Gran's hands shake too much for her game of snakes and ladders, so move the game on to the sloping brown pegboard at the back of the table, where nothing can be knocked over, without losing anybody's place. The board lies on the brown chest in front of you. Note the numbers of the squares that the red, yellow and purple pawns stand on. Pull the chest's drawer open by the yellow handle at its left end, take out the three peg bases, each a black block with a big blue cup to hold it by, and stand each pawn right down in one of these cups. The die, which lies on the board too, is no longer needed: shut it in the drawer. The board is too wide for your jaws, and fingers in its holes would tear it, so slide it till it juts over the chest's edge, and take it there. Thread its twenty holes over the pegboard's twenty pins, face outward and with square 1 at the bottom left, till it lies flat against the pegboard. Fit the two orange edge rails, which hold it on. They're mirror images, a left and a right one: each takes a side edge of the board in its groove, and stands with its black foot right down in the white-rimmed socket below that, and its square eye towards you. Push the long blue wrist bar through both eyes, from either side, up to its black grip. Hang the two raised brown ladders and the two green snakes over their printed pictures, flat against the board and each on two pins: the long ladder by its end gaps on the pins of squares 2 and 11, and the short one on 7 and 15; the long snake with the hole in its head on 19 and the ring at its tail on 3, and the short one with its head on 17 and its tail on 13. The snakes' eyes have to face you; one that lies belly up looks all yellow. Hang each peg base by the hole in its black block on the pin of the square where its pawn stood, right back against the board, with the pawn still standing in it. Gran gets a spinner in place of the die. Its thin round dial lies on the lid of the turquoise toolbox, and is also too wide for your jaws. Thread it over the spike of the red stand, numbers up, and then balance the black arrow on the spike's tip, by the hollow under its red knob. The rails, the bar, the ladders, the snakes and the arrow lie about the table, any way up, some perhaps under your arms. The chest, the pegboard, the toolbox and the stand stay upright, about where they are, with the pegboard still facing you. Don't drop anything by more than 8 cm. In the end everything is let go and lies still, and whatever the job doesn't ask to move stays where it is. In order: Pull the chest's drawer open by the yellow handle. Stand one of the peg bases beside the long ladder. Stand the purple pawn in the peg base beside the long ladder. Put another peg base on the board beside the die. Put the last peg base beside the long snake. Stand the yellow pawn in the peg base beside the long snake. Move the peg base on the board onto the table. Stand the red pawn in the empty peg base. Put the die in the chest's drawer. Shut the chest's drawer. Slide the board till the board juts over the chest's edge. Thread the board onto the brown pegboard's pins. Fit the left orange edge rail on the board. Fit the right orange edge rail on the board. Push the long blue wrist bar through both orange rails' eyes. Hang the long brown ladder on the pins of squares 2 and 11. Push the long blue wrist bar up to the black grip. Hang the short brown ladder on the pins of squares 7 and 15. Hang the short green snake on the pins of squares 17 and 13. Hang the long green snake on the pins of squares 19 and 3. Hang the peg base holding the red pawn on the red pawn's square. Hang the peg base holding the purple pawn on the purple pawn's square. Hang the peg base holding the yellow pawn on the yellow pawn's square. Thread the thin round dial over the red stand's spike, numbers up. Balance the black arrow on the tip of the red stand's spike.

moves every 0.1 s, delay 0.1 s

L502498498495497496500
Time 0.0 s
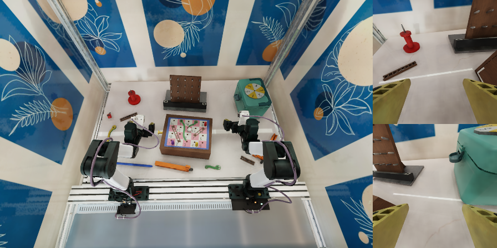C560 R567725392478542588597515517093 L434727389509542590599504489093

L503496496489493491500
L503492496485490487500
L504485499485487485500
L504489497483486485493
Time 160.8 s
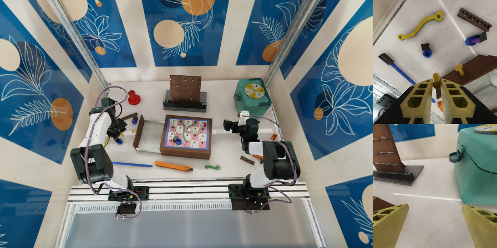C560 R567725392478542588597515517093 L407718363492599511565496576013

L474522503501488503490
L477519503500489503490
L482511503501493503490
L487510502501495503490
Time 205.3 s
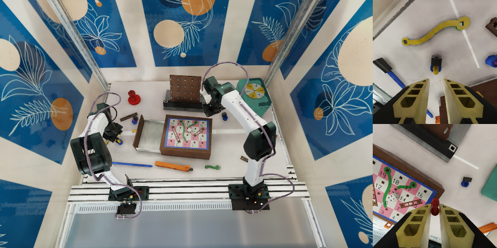C560 R532703386490597521591500542013 L397730363491599505552500585024

R522524512492501498490
R521527515492501499490
R526529521493502500490
R521526518493502501490
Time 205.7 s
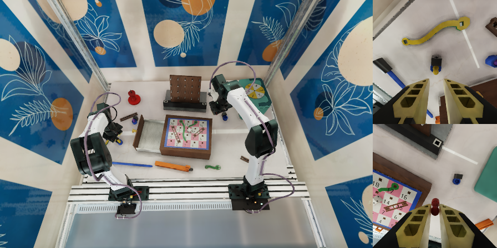C560 R542707391493598518593500537013 L397730363491599505552500585024

R519526520495501501490
R517526523497501503490
R520529529498502503490
R516525525498501503490
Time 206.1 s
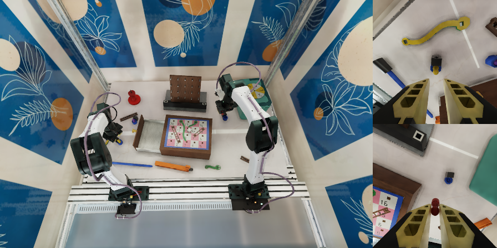C560 R551713395495599515595500531013 L397730363491599505552500585024

R514529523498501503490
R509530521498500503490
R507532520498500503490
R508534518498500503490
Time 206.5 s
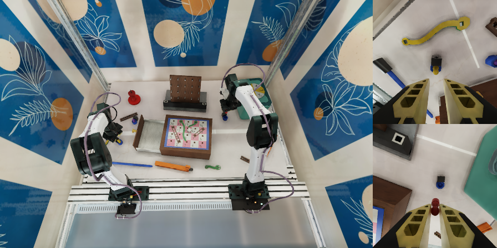C560 R557719401496599515596500527013 L397730363491599505552500585024

R505528514498499503490
R501527509498498503490
R497530504496498503490
R496533500495497503490
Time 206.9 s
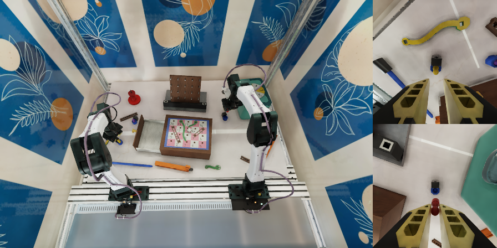C560 R560722405496598518597500525013 L397730363491599505552500585024

R496533499495498503490
R497531499495498502490
R497530500495498502490
R497529501495498502490
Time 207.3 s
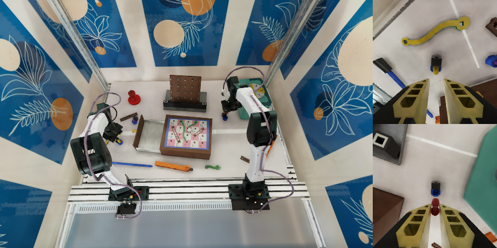C560 R560726404495598517597500525013 L397730363491599505552500585024

R497529500495498502490
R497527498495498502490
R497524498495498502490
R497522498495498502490
